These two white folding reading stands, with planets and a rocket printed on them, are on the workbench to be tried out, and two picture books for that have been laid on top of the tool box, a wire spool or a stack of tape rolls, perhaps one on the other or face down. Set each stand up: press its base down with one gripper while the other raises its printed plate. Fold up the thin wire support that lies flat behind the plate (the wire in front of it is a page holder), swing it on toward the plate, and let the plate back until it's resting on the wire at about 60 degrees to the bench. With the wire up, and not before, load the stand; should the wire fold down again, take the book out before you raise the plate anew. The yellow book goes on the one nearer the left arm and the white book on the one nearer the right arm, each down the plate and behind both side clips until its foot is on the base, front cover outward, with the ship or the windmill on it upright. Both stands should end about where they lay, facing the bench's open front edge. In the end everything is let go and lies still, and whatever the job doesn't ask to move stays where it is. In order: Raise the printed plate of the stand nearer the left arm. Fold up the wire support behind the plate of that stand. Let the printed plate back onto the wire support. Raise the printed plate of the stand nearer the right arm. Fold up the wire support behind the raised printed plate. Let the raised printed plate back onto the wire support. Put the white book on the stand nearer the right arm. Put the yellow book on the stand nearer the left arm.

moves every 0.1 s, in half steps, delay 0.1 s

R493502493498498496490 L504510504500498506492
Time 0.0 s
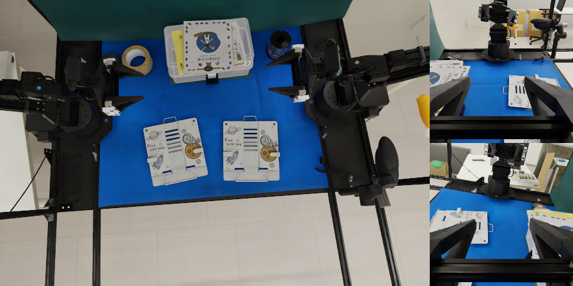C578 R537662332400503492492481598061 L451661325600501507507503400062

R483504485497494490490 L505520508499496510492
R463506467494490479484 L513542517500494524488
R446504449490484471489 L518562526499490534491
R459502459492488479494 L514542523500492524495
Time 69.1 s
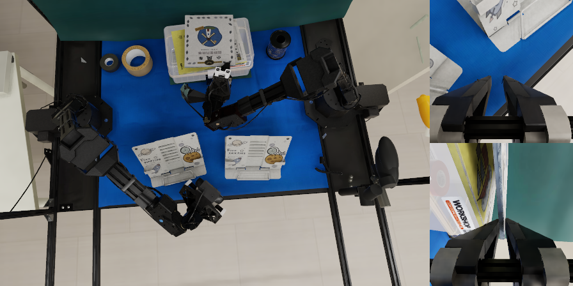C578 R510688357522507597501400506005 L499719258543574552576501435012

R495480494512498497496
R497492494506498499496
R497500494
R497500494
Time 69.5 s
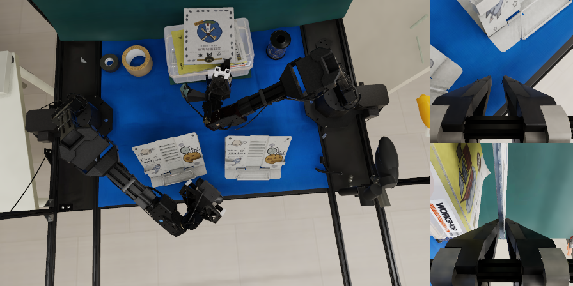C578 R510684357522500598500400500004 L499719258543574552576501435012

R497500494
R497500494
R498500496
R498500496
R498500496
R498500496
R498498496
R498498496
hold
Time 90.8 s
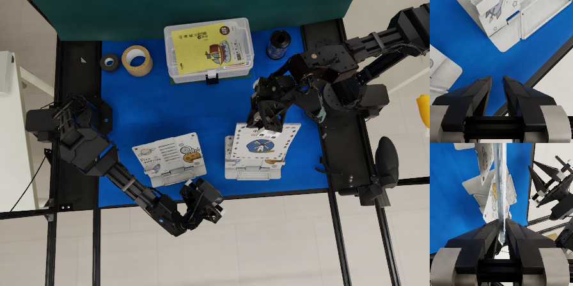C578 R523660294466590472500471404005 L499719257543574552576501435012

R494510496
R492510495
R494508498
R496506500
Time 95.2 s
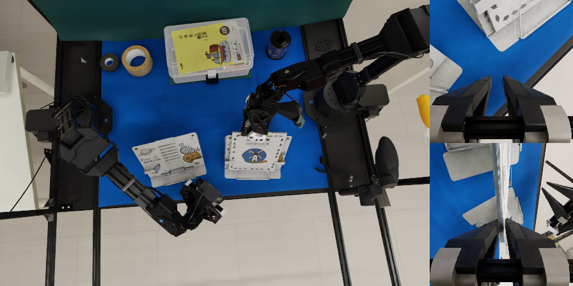C578 R522690296469586461498458409005 L499719257543574552576501435012

hold
hold
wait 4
R498500500500500500515 L504486504504502500500
R498500500500500500515 L507474507508506499500
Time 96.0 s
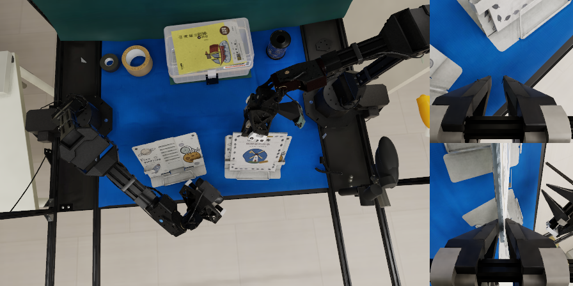C578 R522690296469587461498458409006 L499719258543574552576501435012

R500498500500500500512 L516450521517508493509
L520428530521510490509
L521420536521510490505
L518424548521508492506
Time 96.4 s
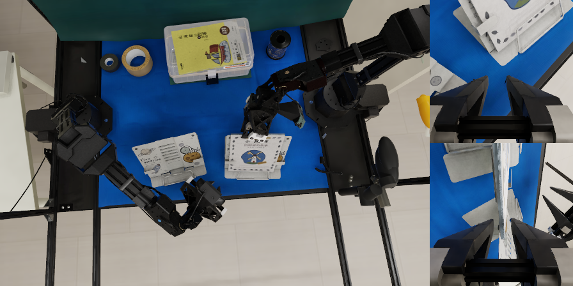C578 R522690296469587461498458409019 L502712261548567556572506431020

R500496500 L517430560523506494506
R500496502 L517430566523504494500
R500494500 L512448551516502495500
R501486506 L510452553516500495505
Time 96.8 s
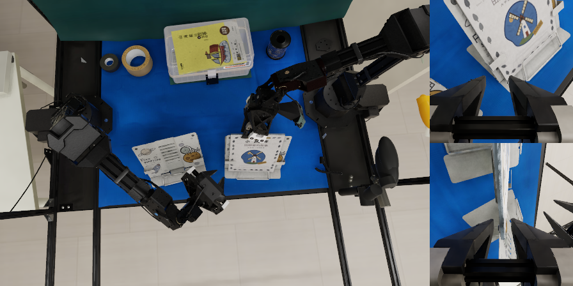C578 R523690296469587461497458409019 L504700269553558562570512429026

R505476510 L505450559518502496505
R507468515 L506442569522502496500
R505472514 L505456557516500497500
R504468518 L501460558516500497505
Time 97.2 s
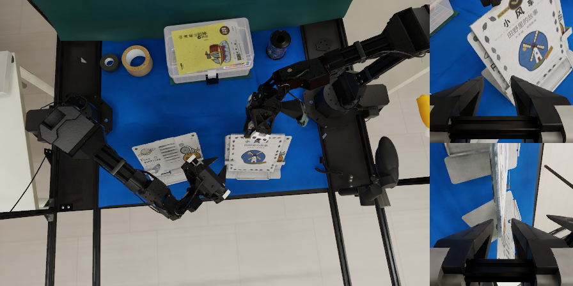C578 R525687296471587460498458409019 L506691279555549567569518430030

R506460521 L497458566520500500505
R510452523500504504500 L496450574522502500500
R506464519 L497464560516500499500
R511458511497506510500 L493470562518500499500
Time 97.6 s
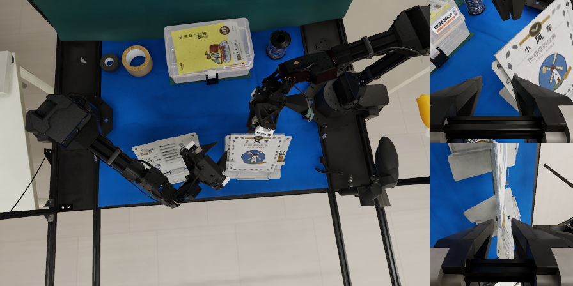C578 R526681298470587460498458409019 L505683289556541572569525432034

R520452504493508513500 L489468565522502502500
R526444500493510517500 L486464577524500504500
R522464500495506512500 L489474561518500503500
R518478496495504510500 L485480563520500504500
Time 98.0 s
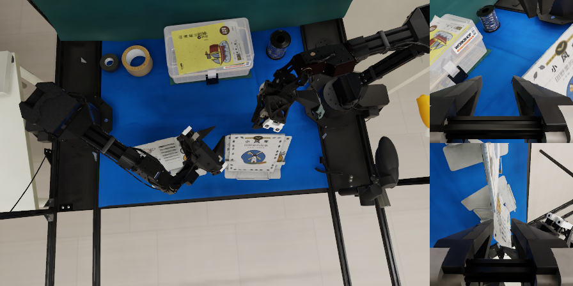C578 R529673298461582459497454411019 L503678299556534575568532435034

R516484495495504508500 L478480566522502506500
R516484497495504508500 L474478576525500508500
R514490497 L481484561520500506500
R508498499 L475490560521500510500
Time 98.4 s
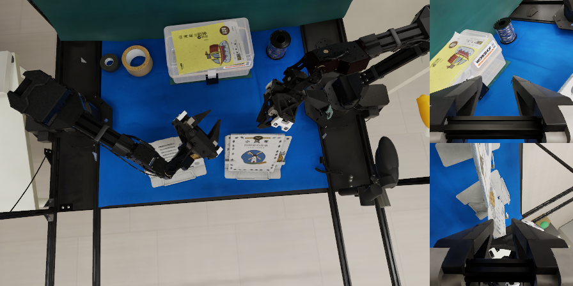C578 R532669298456579457497451413019 L500674310556526579567542439034

R502504500 L467492563525502512500
R502506500 L460492573527500514500
R500506502 L471496554519500510500
R502506502 L468502552519500512500
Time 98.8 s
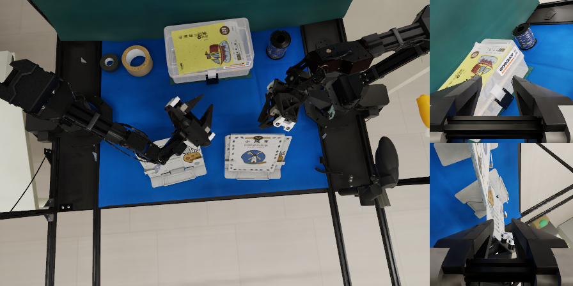C578 R532669297456579457498451413019 L494671320555518581564553445034

R500506500 L459508555525502516500
L455510560527502518500
L449514562528502520500
L445518560528502522500
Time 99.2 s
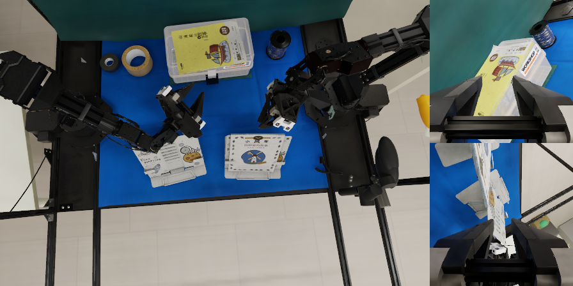C578 R532669298456579457497451413019 L487670329555511583559565452034

L452520550524502520500
L450526546526502522500
L442532547530504527500
L453526536524502522500
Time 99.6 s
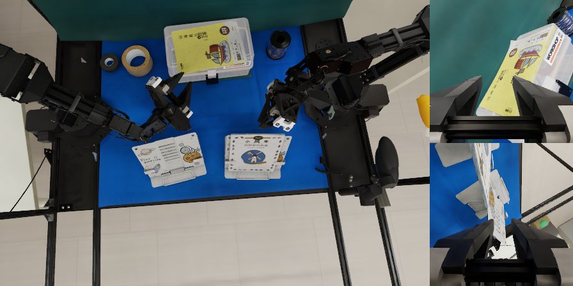C578 R532669298456579457498451413019 L479672338556505583549578462034

L451532536524502526500
L443538537528504530500
L456534528522504524500
L454538528522504524500
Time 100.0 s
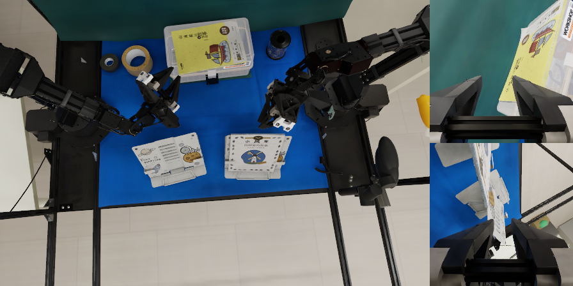C578 R532669297456579457498451413019 L470675343558500581537589473034

L446544528528506530500
L442552527531508535500
L442556525533508537500
L455560516531512537500
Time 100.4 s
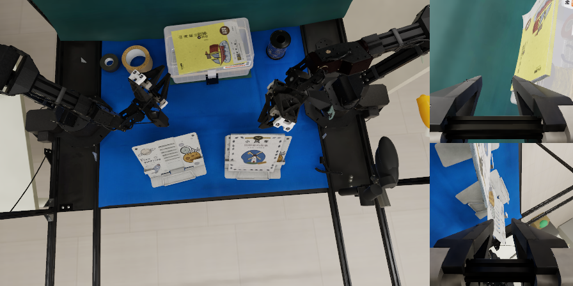C578 R532669297456579457498451413019 L462680347562497578522597487034

L465564511529516537500
L494568505522516530500
L512564505512512523500
L520556502507508517500
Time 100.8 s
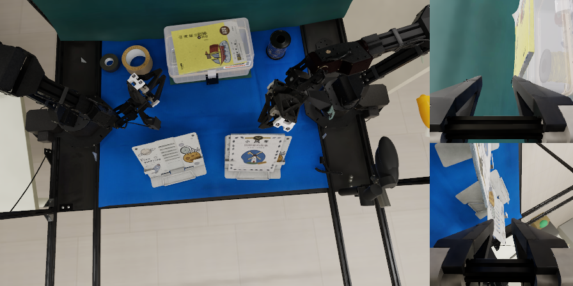C578 R532669297456579457498451413019 L459688348570495571506600501034

L516552501503506514500
L516544501501506510500
L512532505500502506500
L510528505
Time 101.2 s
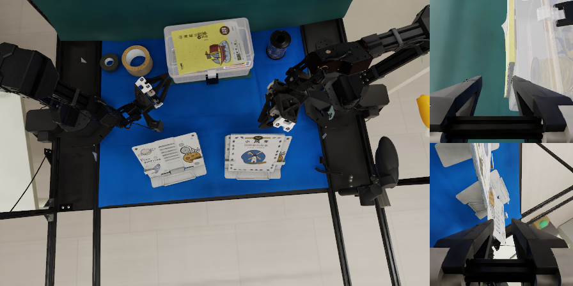C578 R532669297456579457498451413019 L463693347575498567500600503034

L512526505
L512528505498500504500
L509528507
L509528509496500504500
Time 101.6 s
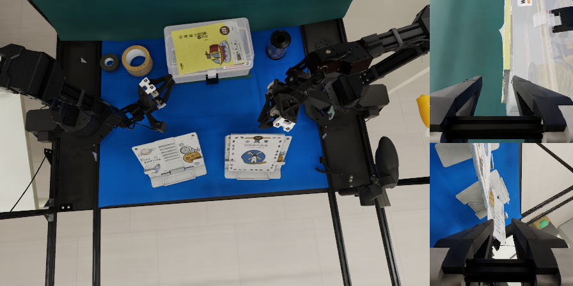C578 R532669297456579457497451413019 L466695347575498566500600503034

L507524507
L501522506
L497520508
L498518506
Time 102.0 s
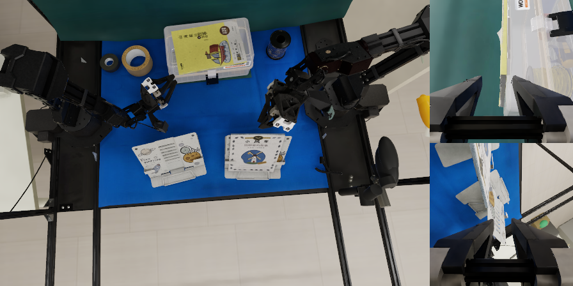C578 R532669297456579457497451413019 L467695347576498565501600502034

L495520508
L493520507500496504500
L496514506
L496508504
L498502502
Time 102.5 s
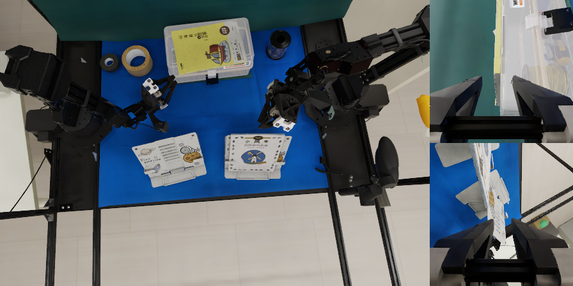C578 R532669297456579457497451413019 L467698348575500566499600501034

hold
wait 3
L511500511
L524498520
L538500531
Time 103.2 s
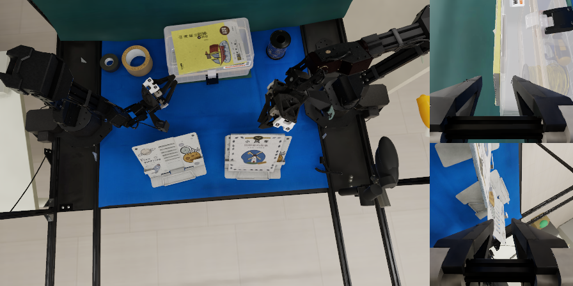C578 R532669297456579457497451413019 L467698349575500566499600501034

L543498536
L540500531
L534500525
L523500512
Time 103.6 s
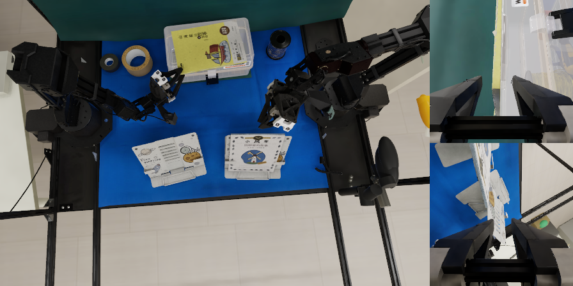C578 R532669297456579457497451413019 L474698355574500567500600501034

L512500503
L508498499500502502490
L506498499500502502490
L504498498500500502494
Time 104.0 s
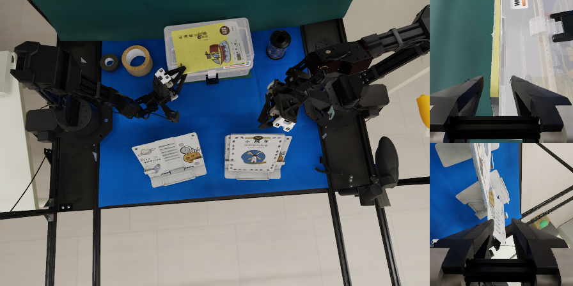C578 R532669297456579457497451413019 L476698357575501566499600500026

L504496498
L502494498
L502496498
L502494498500500498475
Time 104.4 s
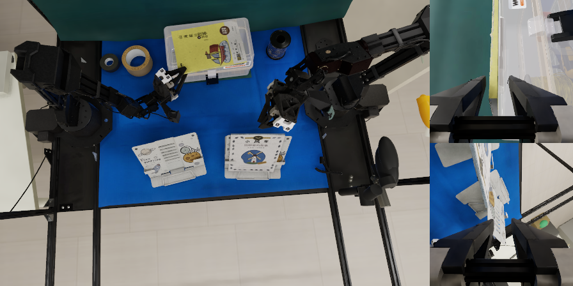C578 R532669297456579457497451413019 L476698357575501567498600501025

L502494498500500498475
L500496498500500498488
L498502500500500502493
L500502500500500500493
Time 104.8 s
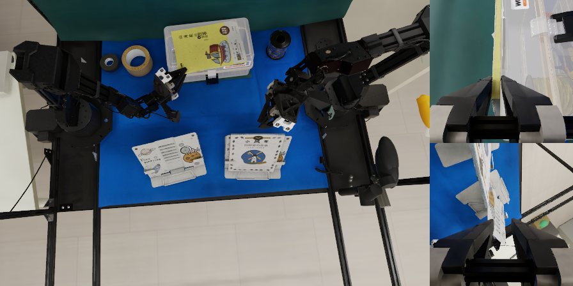C578 R532669297456579457497451413019 L476698357575500567499600501007

L500500498500500500493
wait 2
L500500498
L500498498
L500484500
L500468500
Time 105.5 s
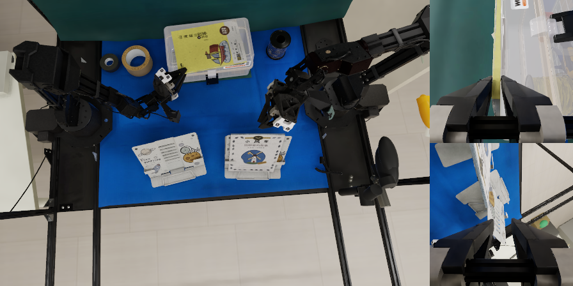C578 R532669297456579457497451413019 L476697357574501567498600501007

L500450502
L500438500
L502444500
L502458500
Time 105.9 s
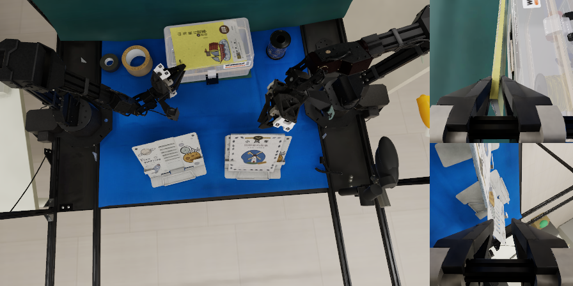C578 R532669297456579457497451413019 L476691357574502567497600500007

L504472500
L504482500
L506484500
L506484500
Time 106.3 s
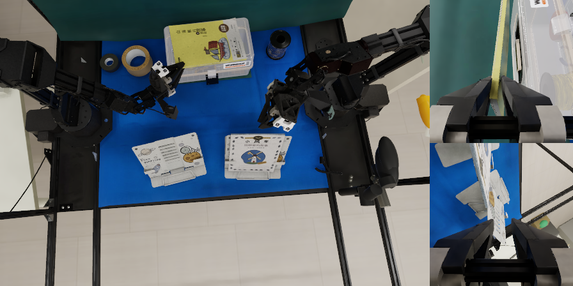C578 R532669297456579457497451413019 L475688357574503567497600500007

L504486500
L504486500
L506486500
L504490500
L502494500
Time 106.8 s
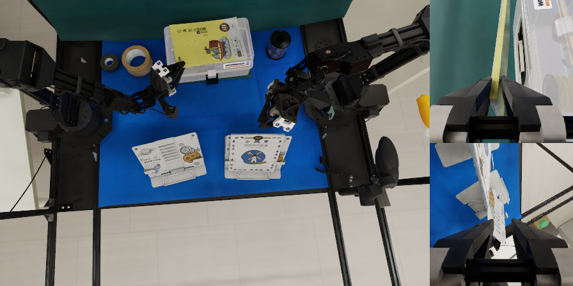C578 R532669297456579457497451413019 L476687356574501567498600500007

hold
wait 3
L500478498
L500454500
L503442484504502504493
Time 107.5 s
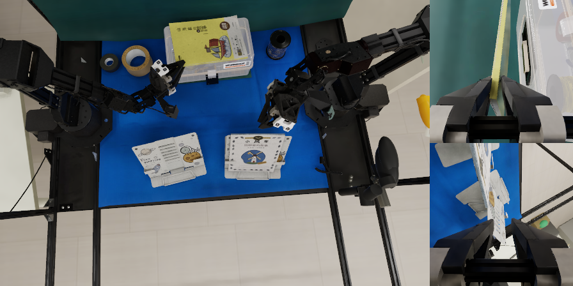C578 R532669297456579457497451413019 L476684356574500567498600502007

L509444467507504509493
L514438433513512517493
L516434407516516523493
L513432393514520527493
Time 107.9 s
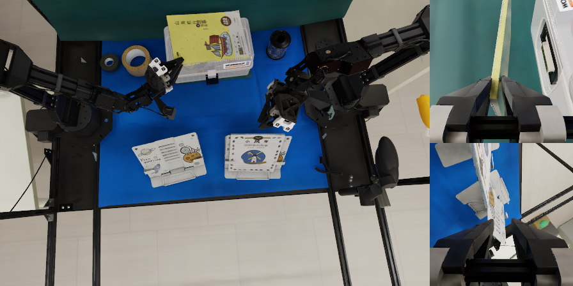C578 R532669297456579457497451413019 L477673350576501565490599510007

L509432386512524529493
L501436390510526529493
L497440393508528529493
L490444399508532529493
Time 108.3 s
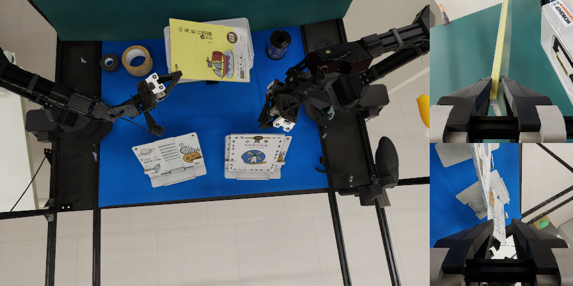C578 R532669297456579457497451413019 L477660331583510555473593524007

L488448401508534527493
L483454408506536527493
L483458408506536525493
L479460416506538525493
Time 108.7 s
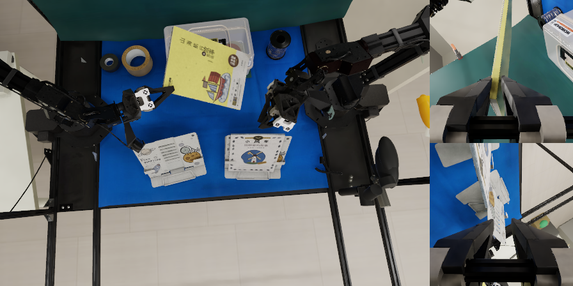C578 R532669297456579457497451413019 L473650315589524538461584538007

L477464418506538525493
L474468426506540523493
L474472428508540521493
L471478433508540521493
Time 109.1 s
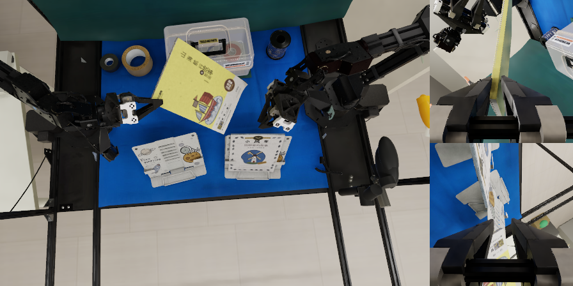C578 R532669297456579457497451413019 L467645305591535523458575551007

L471480435508540521493
L471488443508540521493
L470494447508538519493
L470500451508538519493
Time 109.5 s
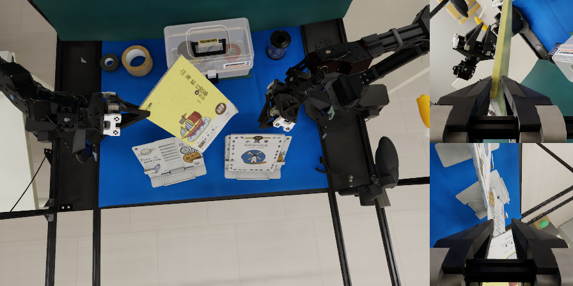C578 R532669297456579457497451413019 L460643297588547506461564566007

L470506453510538521493
L469512459510538523493
L469520465510536523493
L470530473508534525493
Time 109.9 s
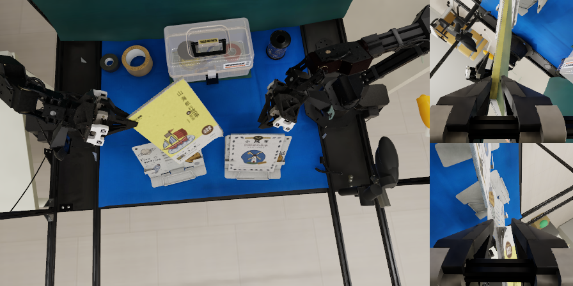C578 R532669297456579457497451413019 L452645291578562490471551581007

L474532478508530523493
L485524483503520516493
L491522485501514512493
L493522487501512512493
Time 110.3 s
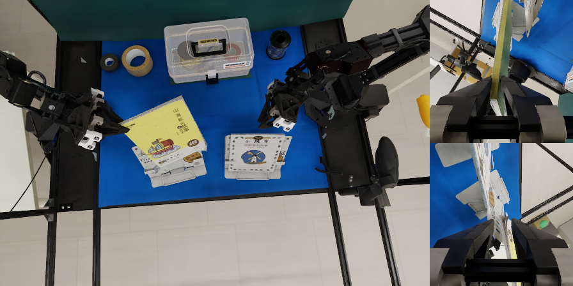C578 R532669297456579457497451413019 L446650289568571483477543587007

L495524490503512510493
L499524490501510510493
L501524490501510510493
L503522490501506508493
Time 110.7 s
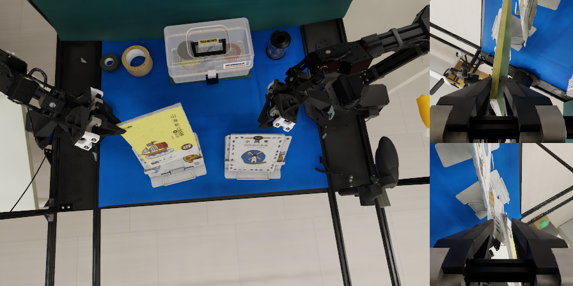C578 R532669297456579457497451413019 L443652289563575480481540590007

L503524490501506508493
L501526490501506508493
L501526492501506508493
L505522492500504506493
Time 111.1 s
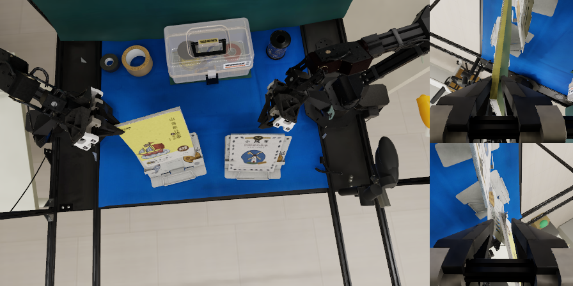C578 R532669297456579457497451413019 L442654289559578480482538591007

L509518491
L511516491
L511516489
L511514491
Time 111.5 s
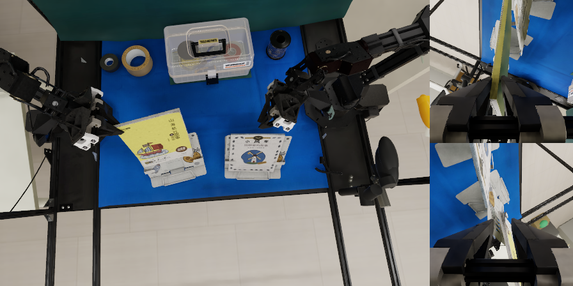C578 R532669297456579457497451413019 L441654289559578479482537591007

L513516491
L511512493
L506508495
L504506496
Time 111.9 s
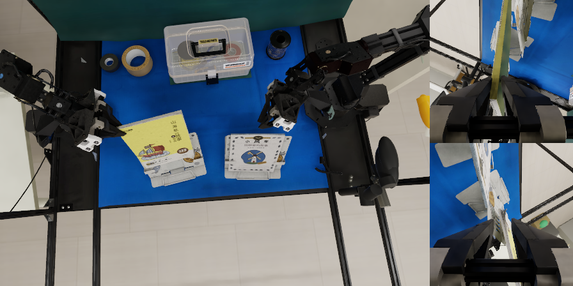C578 R532669297456579457497451413019 L443655289558579479482538591007

hold
hold
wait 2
L498504506
L497506510498500498493
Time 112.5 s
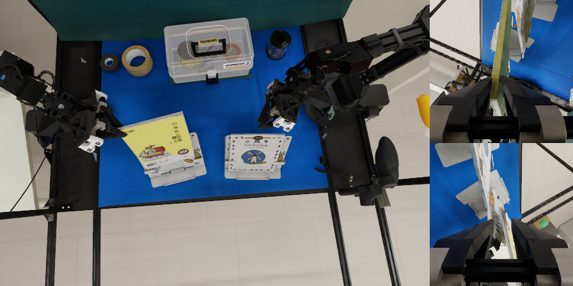C578 R532669297456579457497451413019 L443656288558579479483538591007

L494516522494500498493
L489522531492500495493
L489526537490500495493
L489528537490500495493
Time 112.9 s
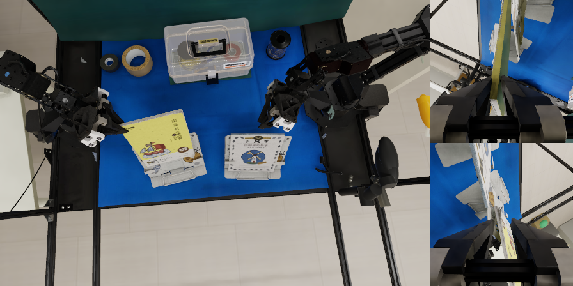C578 R532669297456579457497451413019 L442660292558578476484540590007

L492532525490498497493
L493530513490498497493
L496532502494500500493
L498532498496500500493
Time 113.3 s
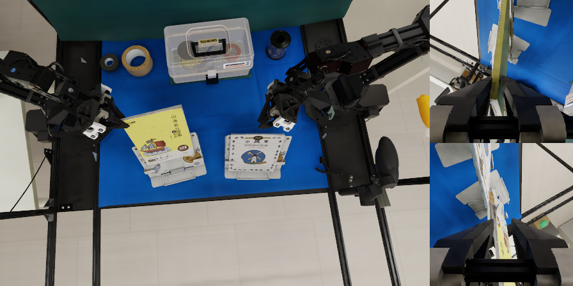C578 R532669297456579457497451413019 L441665296560575473485544588007

L501534492
L501534490496500500493
L499532488
L499532488496502498493
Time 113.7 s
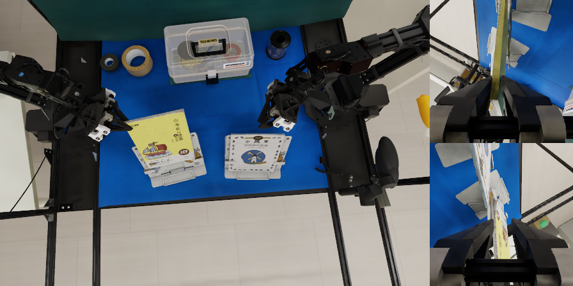C578 R532669297456579457497451413019 L441671296561574472485546587007

L499534486
L501536486496500500493
L501538482
L501538482496500500493
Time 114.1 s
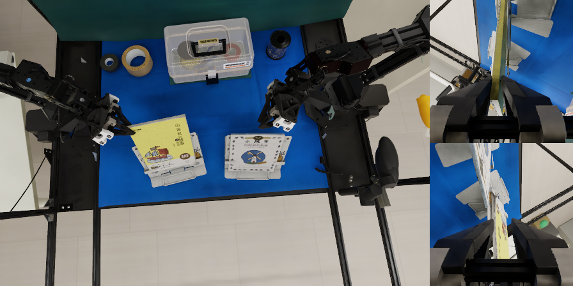C578 R532669297456579457497451413019 L442677294562573470485548587007

L501528486
L501524488
L499524488
L501520488
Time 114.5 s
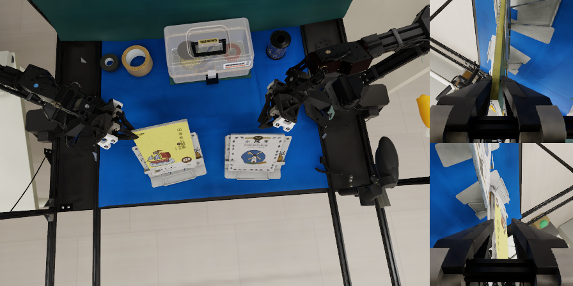C578 R532669297456579457497451413019 L442682292562572470485549586007

L499516488
L499516490498500502493
L501514490
L501514490
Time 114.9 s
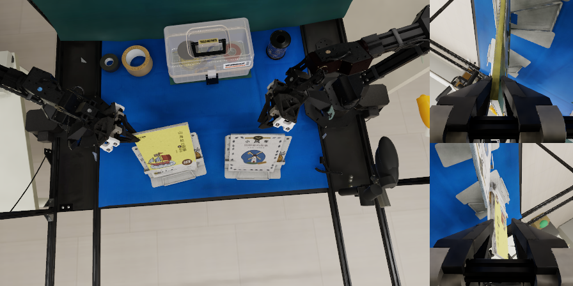C578 R532669297456579457497451413019 L443685291562572470486549586007

L499514492
L499510492
L499504494
L499504494
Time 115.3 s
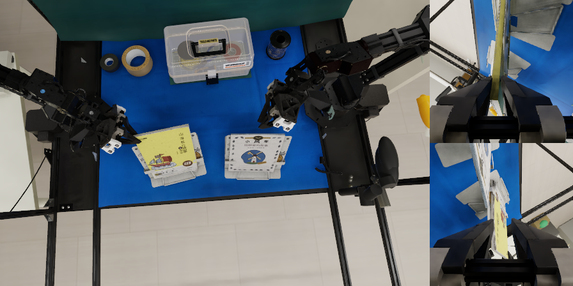C578 R532669297456579457497451413019 L443686290562572469485549586007

L499502494
L498502496
L498500496
L498502496
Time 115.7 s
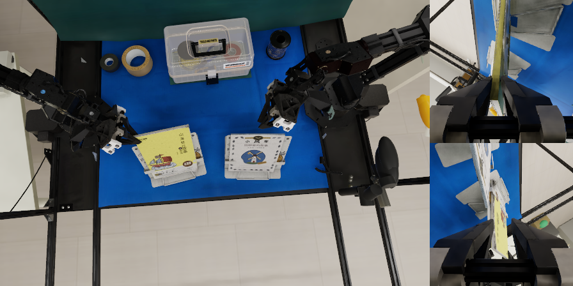C578 R532669297456579457497451413019 L443687290562572469485549586007

L498500496
L498502496
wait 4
L498500500498500500514
L500500500498500500512
